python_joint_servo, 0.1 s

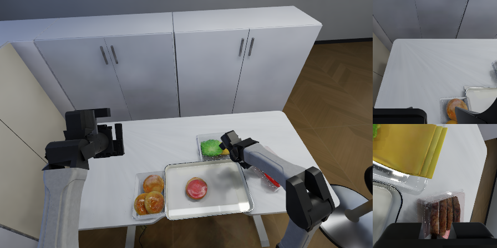R joints 19 104 78 -48 39 -13, 362 -285 72, 41 -52 -75, 29 -70 65, 9. L joints 0 84 109 -67 1 0, 340 286 294, 74 -1 -68, -1 -100 1, 74. Camera -63 48 824, 68 -4 -73, -9 -100 -3
right.servo_j([0.335, 1.807, 1.360, -0.841, 0.680, -0.226])
right.gripper.move(0.009)
left.servo_j([-0.003, 1.473, 1.901, -1.175, 0.014, -0.001])
left.gripper.move(0.074)

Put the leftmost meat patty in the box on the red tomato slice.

right.servo_j([0.335, 1.807, 1.361, -0.841, 0.680, -0.225])
right.gripper.move(0.007)
